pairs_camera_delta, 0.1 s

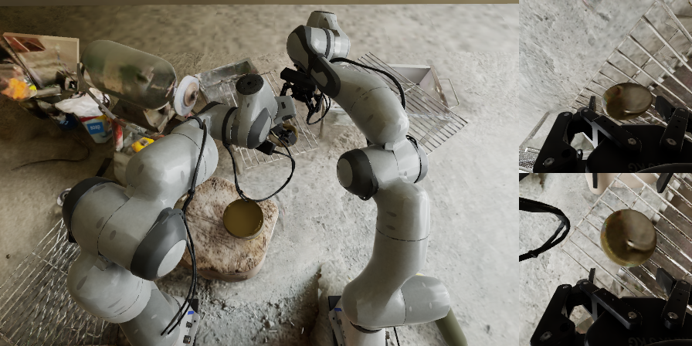R 133 -206 1122, -17 78 60, -85 -42 31, 88. L 65 -118 1064, 26 29 92, -82 -44 37, 88. Camera 1158, 1 -50 -87

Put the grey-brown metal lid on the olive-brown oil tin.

R: position x=-7 y=-3 z=+2 rotation rx=-0.9 ry=+0.1 rz=+1.0 | L: position x=-5 y=-9 z=+6 rotation rx=-0.7 ry=-1.9 rz=+0.5
